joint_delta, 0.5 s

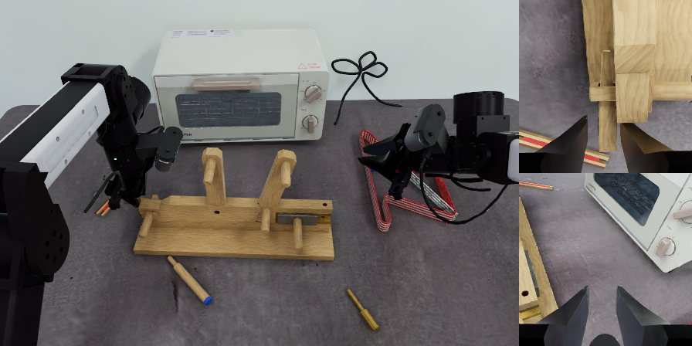R joints 2 107 74 -6 -46 -42, 482 -172 150, 53 73 -44, 84 -51 17, 22. L joints -8 140 134 -81 -1 89, 481 237 65, 5 0 -100, -99 12 -5, 27. Camera -38 32 606, 73 -3 -69, -3 -100 0

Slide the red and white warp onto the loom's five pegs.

R383632643209525281499 L506518584427489498501
